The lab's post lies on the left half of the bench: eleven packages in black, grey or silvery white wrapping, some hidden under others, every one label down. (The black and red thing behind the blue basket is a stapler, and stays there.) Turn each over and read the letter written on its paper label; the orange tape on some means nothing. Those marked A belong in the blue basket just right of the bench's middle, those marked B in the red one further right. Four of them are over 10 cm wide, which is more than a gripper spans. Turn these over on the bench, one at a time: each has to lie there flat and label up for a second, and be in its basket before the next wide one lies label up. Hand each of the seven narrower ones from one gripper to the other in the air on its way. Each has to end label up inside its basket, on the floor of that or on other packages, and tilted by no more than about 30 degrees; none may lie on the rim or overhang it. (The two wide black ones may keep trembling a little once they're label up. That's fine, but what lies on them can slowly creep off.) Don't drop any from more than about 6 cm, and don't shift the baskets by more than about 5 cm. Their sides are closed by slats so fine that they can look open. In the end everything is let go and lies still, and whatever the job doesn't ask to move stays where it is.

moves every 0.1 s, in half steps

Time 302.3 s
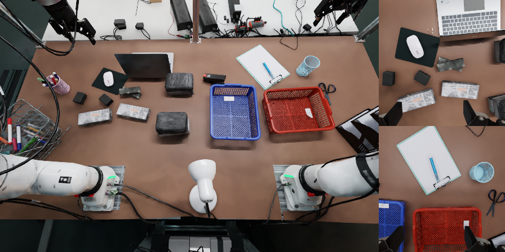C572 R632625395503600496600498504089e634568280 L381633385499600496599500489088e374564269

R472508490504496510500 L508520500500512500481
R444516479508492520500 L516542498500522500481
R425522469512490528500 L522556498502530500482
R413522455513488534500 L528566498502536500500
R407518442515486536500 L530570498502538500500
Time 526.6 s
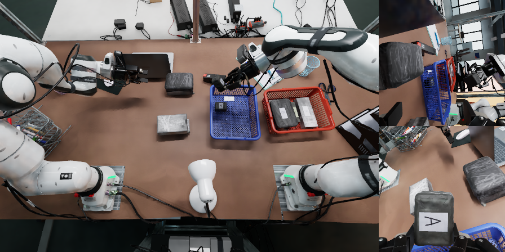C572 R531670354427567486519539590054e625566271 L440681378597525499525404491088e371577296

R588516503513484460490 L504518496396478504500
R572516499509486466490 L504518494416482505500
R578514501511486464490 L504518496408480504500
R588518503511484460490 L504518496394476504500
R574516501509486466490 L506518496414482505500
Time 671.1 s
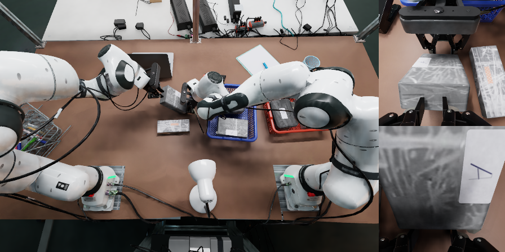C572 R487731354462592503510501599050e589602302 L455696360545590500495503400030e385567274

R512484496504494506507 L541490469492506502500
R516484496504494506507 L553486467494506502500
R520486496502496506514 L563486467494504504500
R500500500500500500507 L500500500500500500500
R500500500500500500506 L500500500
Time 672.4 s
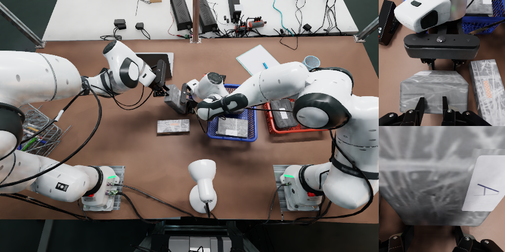C572 R487732354462592503510501599064e589602302 L463691359546589500495503400030e386567273

R520490498500500500510 L512510498
R528488496500500500510 L522508496
R538486497500500500516 L536506497
R550484495500500500507 L546504495
R560472495500500500515 L554506495
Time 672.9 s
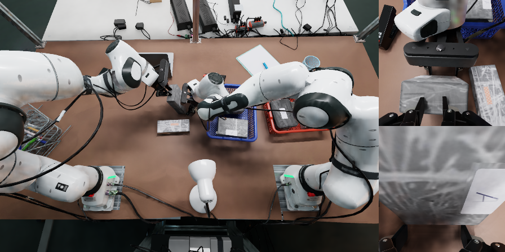C572 R488732354461592504511500599080e590602302 L468689359547588500495502400030e387567274

R570460491500498500509 L556508495
R578442483500494500508 L550512495
R584426479500492502500 L544514497
R586412477500492502500 L530516498
R590404475498494500500 L520514500
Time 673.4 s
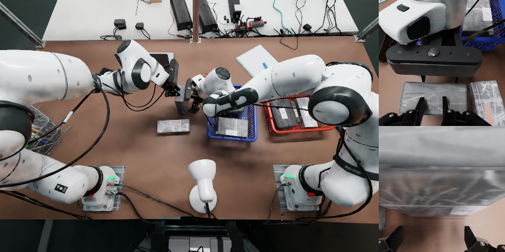C572 R492721356458591505510499600089e597595301 L478688358547588499495502400030e390568276

R584416473498494498500 L508516500
R589418467496494496500 L502518502
R591420465496496494500 L498518502
R587434465496496494500 L496518502
R591430467496496494500 L498508502
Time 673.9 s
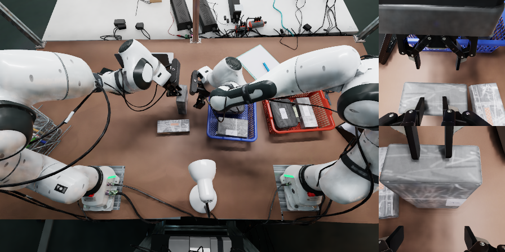C572 R499706356458590505510498600089e605584296 L480688357547588499495502400030e390569276

R591426467496496494500 L500496502
R583444469496496496500 L500496502
R572438471496496496500 L502478502
R562436471496496494500 L504460502
R554454471480532496500 L482452504
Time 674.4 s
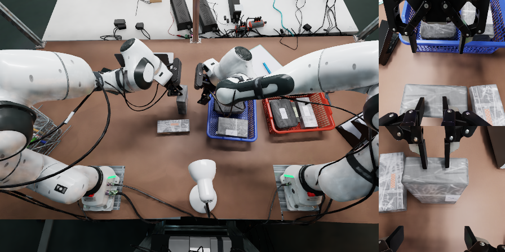C572 R504694355458591505509499600089e611577289 L481687357546589499495502400030e391569276

R550472473464570499500 L460446503
R548492475456588499500 L426456503
R548506477456590497500 L396462504
R546510477458586497500 L376470502
R544508477470560498500 L396476492
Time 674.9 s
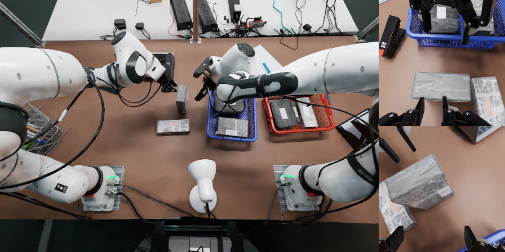C572 R505691354458591504557522579089e611575286 L472684361546589499496501400030e388567274

R542504479470558498500 L398480486
R544502481468562499500 L398482482
R544500481464572499500 L388484484
R544500481472556498500 L406482484
R542500479468566497500 L404480484
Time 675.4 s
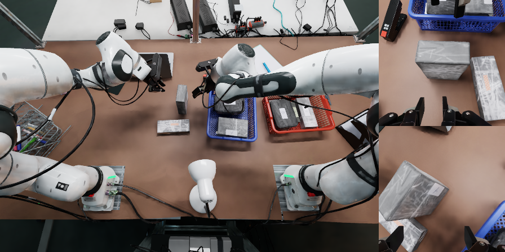C572 R505691355458591505581535547089e610575285 L457685363544590499496501400030e384565271

R542500479462578499500 L402478482
R542500479462574499500 L410478481
R528484482472558488500 L432476481502502496500
R518472486478540478500 L458474477504502496500
R506460490484528472500 L478472478504502496500
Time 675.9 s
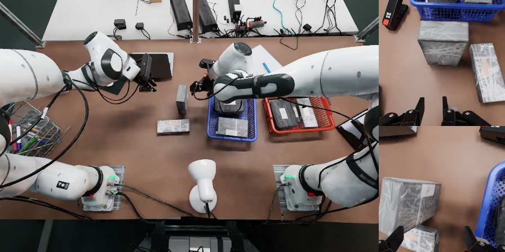C572 R504689353464593503593536507089e608575283 L446686363544590499496501400030e382565269

R510466494490516478500 L484472478504504496500
R512476500494512480500 L484474478504504496500
R518488504494510482500 L484474478502504496500
R520494506494510480500 L484476480
R516498508494510482500 L486476488
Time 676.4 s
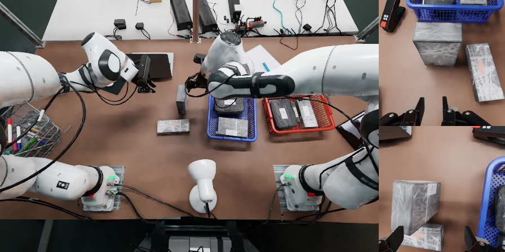C572 R501682353473596503596527499089e605575281 L445684361545589499494501400030e381564266

R512502508494508484500 L490482496
R510506508494508484500 L496490500
R512506508494508484500
R512506508494508484500 L502506504
R516508508496506488500 L504508506
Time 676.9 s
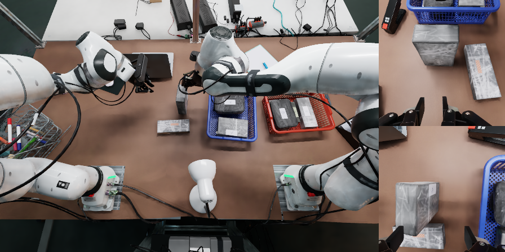C572 R498680353479598502598521494089e602577282 L444682360545589500494503400030e380563263

R520512508498504490500 L504506506
R524514506498502492500 L504506506
R528516504498500492500 L504506506
R528514502496500492500 L504506506
R528514502496500492500 L504504506
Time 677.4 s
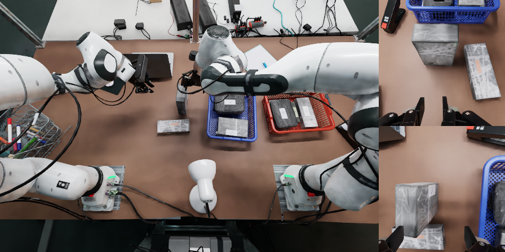C572 R498680354481598502598519493089e601578283 L444682359545589499494502400030e380563263

R524510504 L504502508
R514508502 L504500508
R508504500 L504498508
L504498508
L502498506
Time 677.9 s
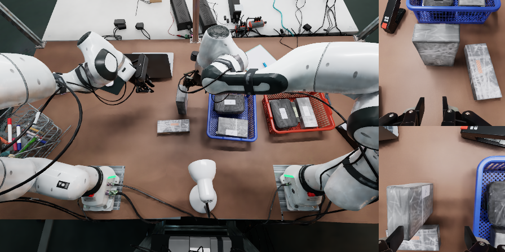C572 R501682354484599501598516492089e601578283 L444683360545589499494502400030e380563264

hold
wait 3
R476500504500500502500
R452500507500502502500
R428500511
R414502511500506500500
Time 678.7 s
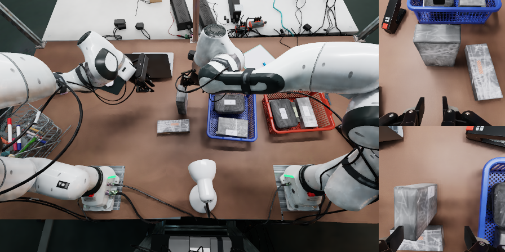C572 R496681355483599501598517493089e599580285 L444683361545589499494502400030e380563264

R406506512500506500500
R404506514500508500500
R428510515500506502500
R452512513
R474524512
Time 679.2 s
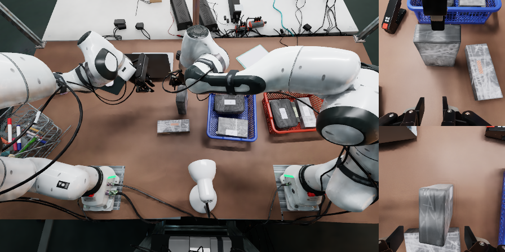C572 R484683356483598502598517491089e591588289 L444683361545589499494502400030e380563264

R484530508
R484546506
R480560506
R476566508
R474568508
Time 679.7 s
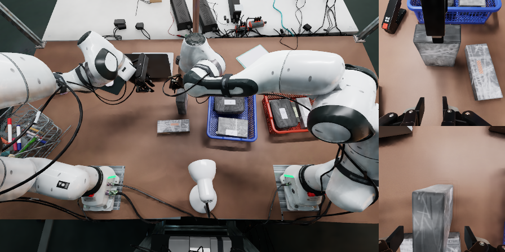C572 R483692356484599500598516491089e589592291 L444683361545589499494502400030e380563264

R476554508
R478538508
R482518508504504502500
R484504508504504502500
R486498508504506502460
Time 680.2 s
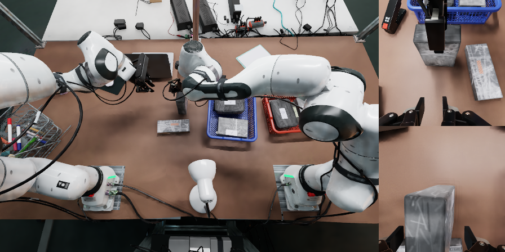C572 R481699356484599500598516491088e587595292 L444683361545589499494502400030e380563264

R488496506504506502460
R490498506502504502460
R490500504502504502460
R492500504502504502460
R492502502502502502460
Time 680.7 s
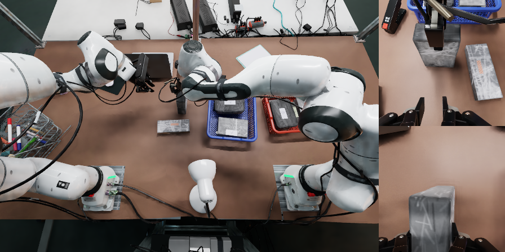C572 R481698357483599501598517490053e586595292 L444683361545589499494502400030e380563264

R494502502502502502460
R496502502500500500460
hold
hold
hold
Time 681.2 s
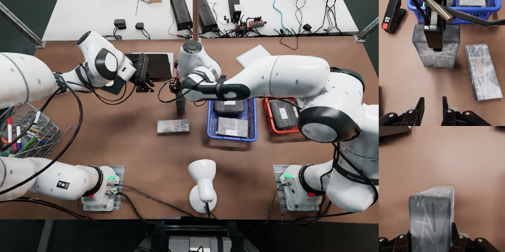C572 R480698357483599502598517489052e586595292 L444683361545589499494502400030e380563264

hold
R500482498
R500462498
R502422498
R504386496
R518352494
R532332491
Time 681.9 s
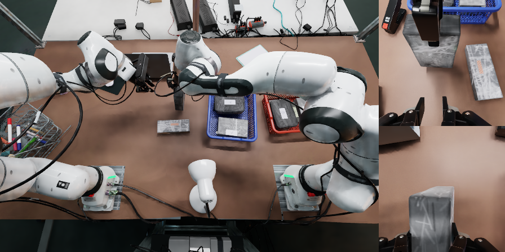C572 R478686359483598503598517490052e587594291 L444683361545589499494502400030e380563264

R554332485
R572344483
R566392483
R552436483
R538474479
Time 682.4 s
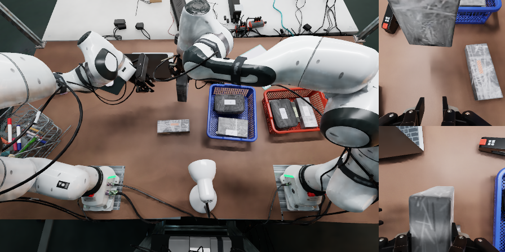C572 R484664360483598505598517489052e593586287 L444683361545589499494502400030e380563264

R528492476494498500490
R524494476494498502490
R522488478494498502490
R518484480496498504490
R514484484
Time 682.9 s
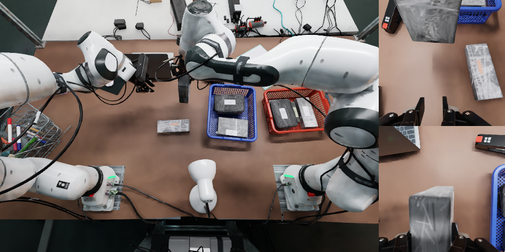C572 R486665359484599503598516488052e594584286 L444683361545589499494502400030e380563264

R510490486
R502498492
R496504496
R494506502
R492506504
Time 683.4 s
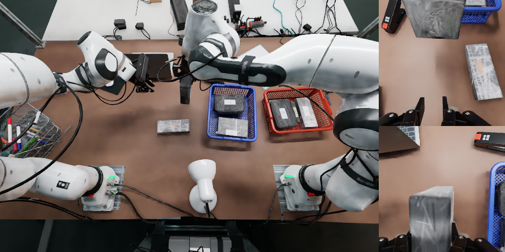C572 R488663356483599502598517489052e596582285 L444683361545589499494502400030e380563264

R494504506
R494502506
R494502504
R494502504
R494502504
R494502504
R520502486498500486490
R545502469496500474490
R553500465496500470490
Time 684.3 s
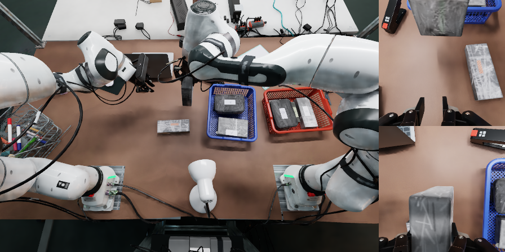C572 R491664354487599499599513490052e596582284 L444683361545589499494502400030e380563264

R567494461501500464490
R579492457505502458490
R575490463507504460490
R583486459507504458490
R591482457507504456490
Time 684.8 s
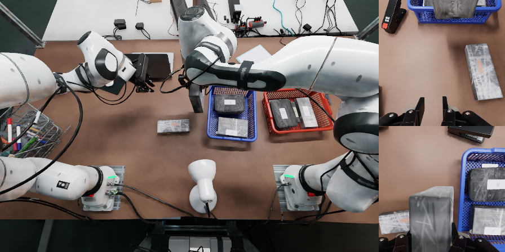C572 R501666345507600495599492493052e595581283 L444683361545589499494502400030e380563264

R587480465509506458490
R591480465509506458490
R595480464509506454490
R587480469511504458490
R591480467511504458490
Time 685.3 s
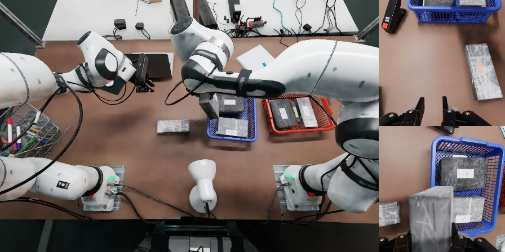C572 R513665336529595492595470495052e594581281 L444683361545589499494502400030e380563264

R595480464511504456490
R589480469511504458490
R595484468511504456490
R601488466513504454490
R592490472513504458490
